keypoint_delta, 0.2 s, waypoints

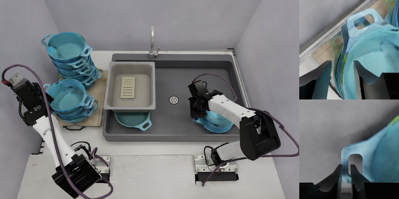R 247 912 421, 1 95 30, 100 -1 2, 12. L -460 734 414, -54 57 62, 65 -19 73, 33. Camera 975, 1 87 50, 100 -2 0

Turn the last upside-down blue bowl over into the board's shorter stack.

R499476503510496511486497510
